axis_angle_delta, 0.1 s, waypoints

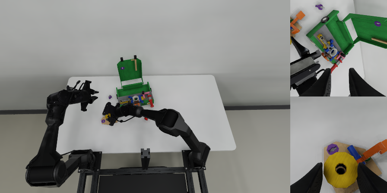R 253 209 88, 14 63 -77, 97 -22 0, 41. L 278 239 317, 54 -34 -77, 74 -25 63, 19. Camera -126 -9 991, 50 -1 -87, -2 -100 1

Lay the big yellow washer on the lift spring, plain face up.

right position: 0.0 -0.1 0.2; rotation: -0.03 -0.12 -0.99 0.8; gripper: 0.0
left position: 0.0 0.0 0.0; rotation: 0.12 0.56 0.82 0.5; gripper: 1.9
